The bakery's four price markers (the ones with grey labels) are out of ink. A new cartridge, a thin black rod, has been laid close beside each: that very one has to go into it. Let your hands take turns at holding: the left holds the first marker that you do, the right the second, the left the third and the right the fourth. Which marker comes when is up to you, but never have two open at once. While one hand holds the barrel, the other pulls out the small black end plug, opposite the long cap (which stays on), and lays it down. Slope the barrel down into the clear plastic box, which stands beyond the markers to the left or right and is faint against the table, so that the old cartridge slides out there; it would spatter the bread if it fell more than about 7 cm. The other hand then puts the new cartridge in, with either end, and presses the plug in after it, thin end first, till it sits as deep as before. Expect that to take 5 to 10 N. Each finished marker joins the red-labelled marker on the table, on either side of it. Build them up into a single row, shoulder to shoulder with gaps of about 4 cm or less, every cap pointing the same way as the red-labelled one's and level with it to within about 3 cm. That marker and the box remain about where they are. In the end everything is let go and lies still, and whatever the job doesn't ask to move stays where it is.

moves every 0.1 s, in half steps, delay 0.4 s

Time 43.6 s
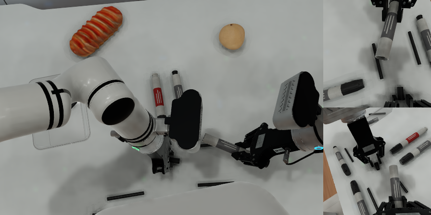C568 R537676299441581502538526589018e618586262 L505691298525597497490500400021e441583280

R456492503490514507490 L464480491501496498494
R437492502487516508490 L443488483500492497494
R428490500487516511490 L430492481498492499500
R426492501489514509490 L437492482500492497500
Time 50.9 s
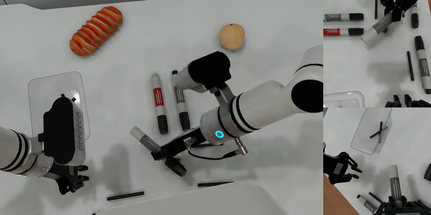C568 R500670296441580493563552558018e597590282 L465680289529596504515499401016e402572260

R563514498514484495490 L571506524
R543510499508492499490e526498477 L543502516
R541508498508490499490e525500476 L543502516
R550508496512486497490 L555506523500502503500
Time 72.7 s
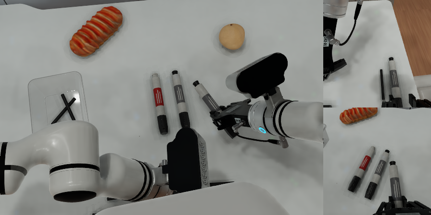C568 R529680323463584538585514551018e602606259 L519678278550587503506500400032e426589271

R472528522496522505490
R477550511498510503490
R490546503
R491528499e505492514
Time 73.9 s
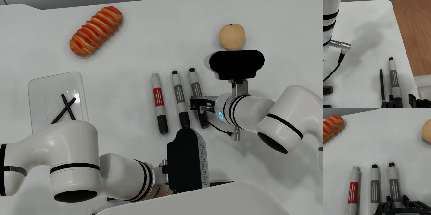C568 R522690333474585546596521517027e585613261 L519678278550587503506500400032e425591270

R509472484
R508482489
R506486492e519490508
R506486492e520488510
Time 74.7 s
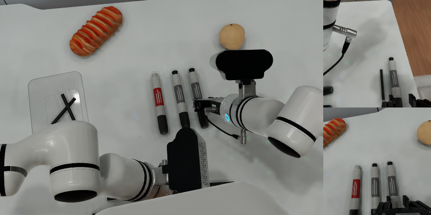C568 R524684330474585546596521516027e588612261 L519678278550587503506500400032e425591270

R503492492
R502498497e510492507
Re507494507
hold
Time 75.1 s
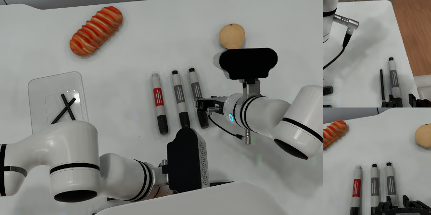C568 R525682329474585546596521516027e590611261 L519678278550587503506500400032e425591270

hold
hold
hold
hold
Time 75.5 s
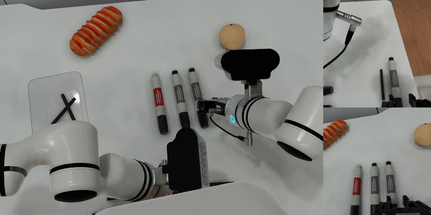C568 R525681328474585546596521516027e592610262 L519678278550587503506500400032e426591270

R496490495502488497500 L513524499
R494482491502474494500 L527550500
R495476489500466493500 L530556497
R499474492501464491500 L527552500
R499474492503464492500 L519538501
R499474492503464492500 L512526501e518522486
R499474492501464491500 L506514499499498502487e509516487
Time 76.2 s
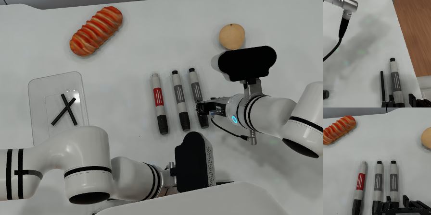C568 R524679326471586543594518529027e594608264 L522684278550587503505500400032e429594269

R496472492501464491500 L503508500497496500487
R496472492501464491500 L502502501500498500473
R499474492501464491500 L500500500500500500479
R495478489501464491500 L501500498498500499483
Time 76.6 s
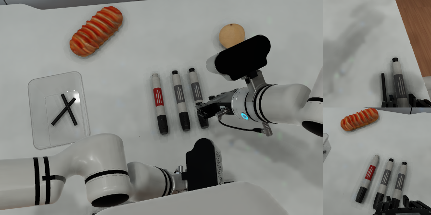C568 R523674324465587535584512553027e599600271 L526691278550587503505501400030e435599267

R491482489501464491500 L501500498498500499483
R487490488500468493500 L481476506500500500483
R485496487500472493500 L463454510
R485500487499478494500 L465454511
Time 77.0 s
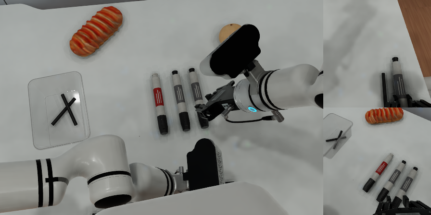C568 R522668322462589526566507575027e601591278 L526692278549587503506500400018e435600267

R482502487501478496500 L457472511501496498490
R480508483501476496500 L442484515500492500490
R475508480499476494500 L431490517498490499490
R482506487500486497500 L461490509
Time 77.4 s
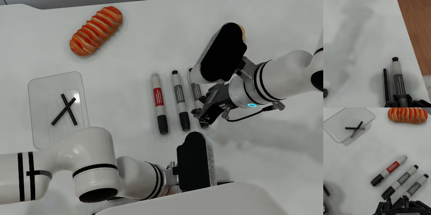C568 R519666319461591517548503588027e599586283 L521686280549587503507500400018e430596267

R479508488500486497500 L459496510498494499490
R476514482499480494500 L446496513498492499490
R469512478499476494500 L426500521499490502490e451484469
R479508485500484497500 L456498510500494500490e469494475
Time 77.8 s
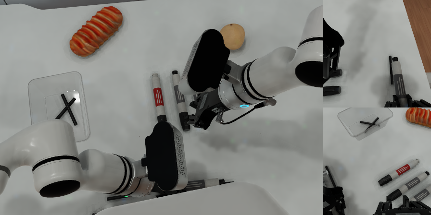C568 R515667316462592512533502594027e595585286 L510683283549587506511500401018e419592265

R479510485500486497500 L457498511498492499490
R476514482501480496500 L445496515500492497490
R469512478499476494500 L428500522500488500490
R480508483501484496500 L455500512500490500490
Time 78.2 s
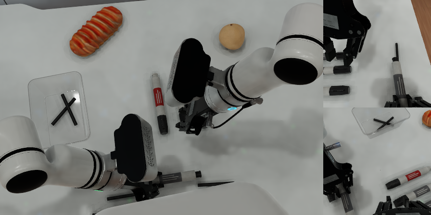C568 R510669313464593507520501598027e589585289 L499683286548587508516500401018e412588261

R479510485501484496500 L456498513498492499490
R476514482499478494500 L444496516498492499490
R468514479499478494500 L427500526499486502490
R478510482500486497500 L455500514500490500490
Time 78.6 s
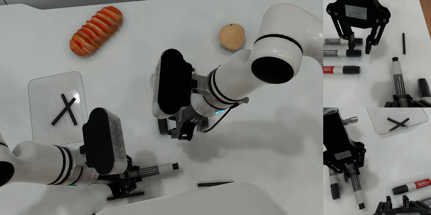C568 R505671311466594503507500600027e583585291 L487682289548587511521501402018e405584257

R477514484500484497500 L462500512500492500490
R476520485501480496500 L462498512500494497490
R473518483499480494500 L457500516500492500490
R478514486498484496500 L467500511498492499490
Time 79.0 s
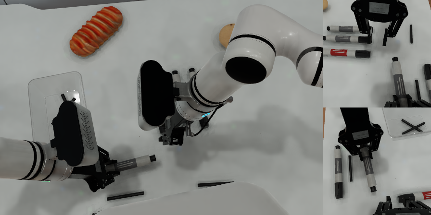C568 R501674308469595499493499600027e576586292 L476682292547587513527500404018e401581253

R487508491500492497500 L481498506
R489508492500492497500 L489498505
R489512492500490497500
R487512491500492497500
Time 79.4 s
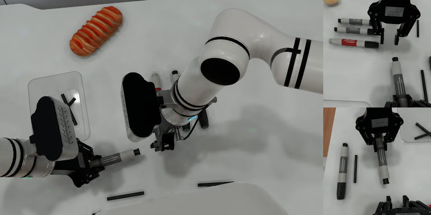C568 R496677306472596495480499598027e569586293 L469682294547587515530500405018e398580250

R487510491500492497500
R489510492500492497500
R490510493500492497500
R493506493500494500500
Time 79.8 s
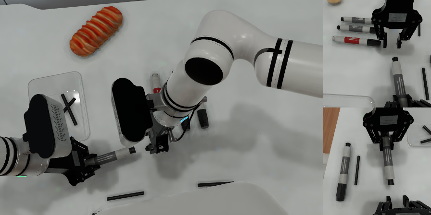C568 R494679305473596493474499597027e564587293 L467682295548587515531500405018e398580249

R496504495
hold
R502502497
hold
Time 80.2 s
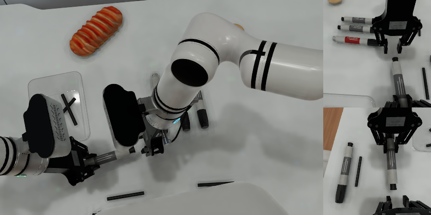C568 R491680304475597492469500595027e560587292 L467682295548587515531500405018e397580249

hold
hold
hold
hold
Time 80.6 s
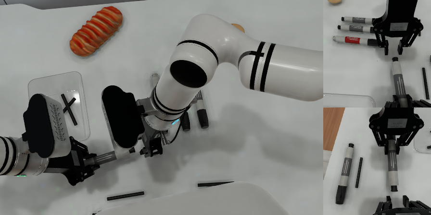C568 R491680303475596492468499595027e560587292 L467682295548587515531500405018e397580249

R485506494500500497500
R467510488
R471506486501498498473
R486500492500498500473
R497500500500500500486
R499500502500500500489
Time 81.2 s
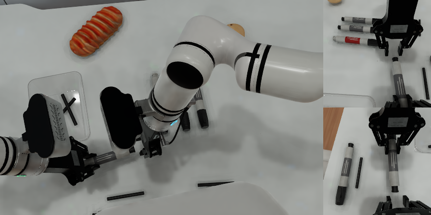C568 R490682303476597492469500595027e558587292 L467682295548587515531500405018e397580249

R497498500500500500489
R498498499500500500489
R514500505
R532500511
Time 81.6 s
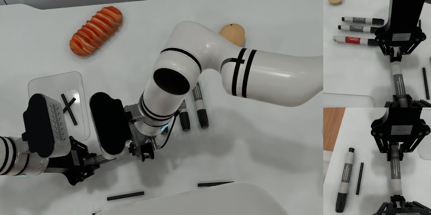C568 R487682302476597492468500595012e555587291 L467682295548587516532500405019e397580249

R543514512500512500490
R547528509500522500490
R536534501500524500490 L486476502499494502490
R530534499500524500490 L471450506498486503490
R520526497500516503490 L477452508500490503490
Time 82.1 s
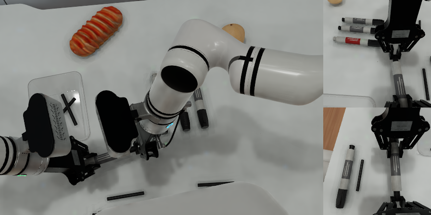C568 R490682303476597492470500595012e558588291 L467681295548586516532500405019e397579249

R511522498499508502490 L466466510500486503490
R506520499 L446474513496474505490
R501516498 L453482513498478506490
R500508497500500500514 L456492513499480504490
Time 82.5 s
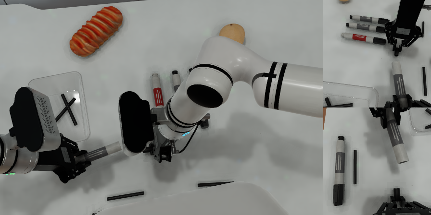C568 R497689303475597497486500599012e565592290 L463676296545588517538499407019e395574248

R500502497500500500509 L442498512496474505490
R501502498500500500505 L451500509496480505490
L453498513498478503490
Re500492507 L441498517498470503490
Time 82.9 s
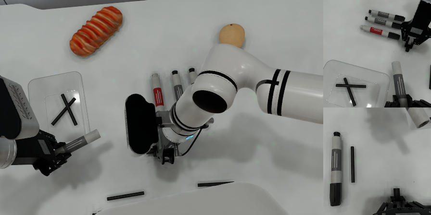C568 R498692303474597497488500599013e566594288 L453671298539589523552499414019e392567245

Re500490507 L449500513499480504490
R517474497 L456500510495482506490
R532450493 L448498514491474509490
R530458499 L458498514496482509490
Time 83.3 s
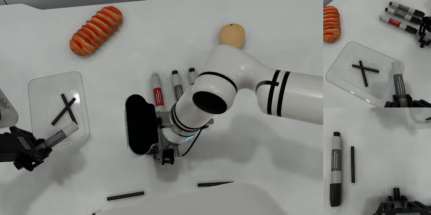C568 R498692303474597497488500599020e567594289 L442671300532591526567498425019e391564243

R544482494501504498496 L486498509491494509490
R561494480 L500496503483500513490
R576500476 L505492511482500514490
R575500478500504500500 L506494509482502514490
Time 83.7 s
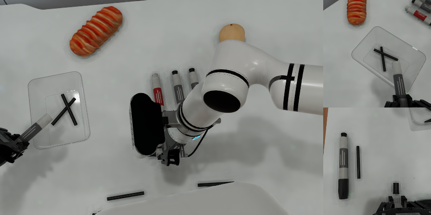C568 R501687302474597496488500599019e570590290 L433671302524593527577499437019e390562243

R572500478 L507496507482500514490
R574502477 L508496506482500514490
R574502477501504498500 L508496506479502515490
R570500479 L506494505481502513490
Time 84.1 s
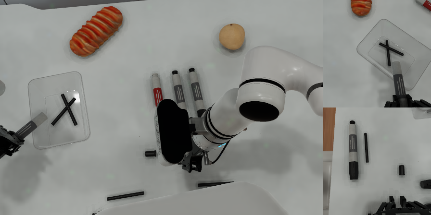C568 R513685297474597497489500599016e583589289 L430671304513598517579500439019e395560252

R557500482 L505494506485500511490
R547500487500504500500 L504498505489500509490
R527500493 L505498504495500504490
R522500494 L504498501495500504490
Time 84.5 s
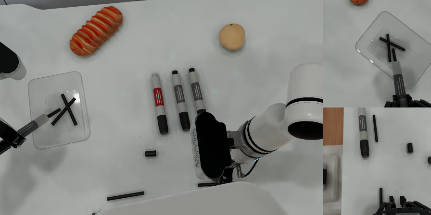C568 R526685292474597498491500600016e596587284 L431670305502600503579500439019e402560263

R523500492 L503498500494500505490
R526500492 L506498502495500504490
R522500494 L504500501495500504490
R516500494 L504500501
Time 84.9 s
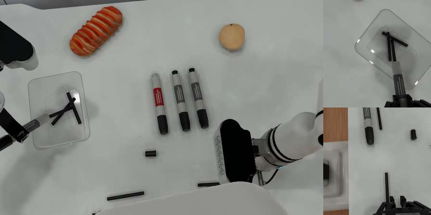C568 R534685290474597498493500600016e604586280 L431670305497600496579500439019e408561269

R516500494 L506498502496502502490
R516500494 L503498500495500504490
R516500494 L504500501496500502490
R511500495
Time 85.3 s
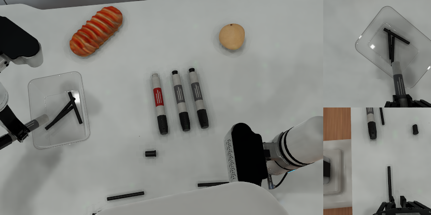C568 R538685288474597498493500600016e607584278 L431669306493599492579500439019e411562272

R504500498e504506491 L504500501
Re503506492 L506500499
L504500498
hold
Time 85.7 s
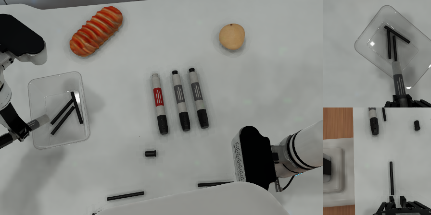C568 R541685287474597498493500600016e609584276 L431669306491599490579500439019e413562274

hold
hold
hold
R498506499
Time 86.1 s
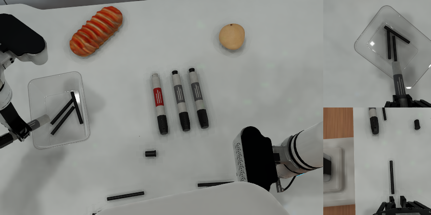C568 R541685287474597498493500600016e610584275 L432669306492599489579500439019e413562274

R496510499
R493514500
R490514500
R490512500
R492512501
R493514500
R490514500
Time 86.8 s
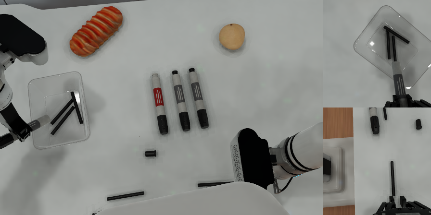C568 R540687287474597498493500600016e609586275 L432669306492599489579500439019e413562274

R490512500
R490512500
R492512501
R494510501
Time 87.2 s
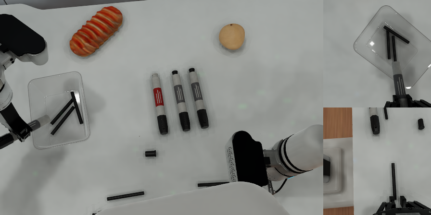C568 R538689287474597498493500600016e607588275 L432669306492599489579500439019e413562274

R496506502
R499504502
R500504500
R500506500
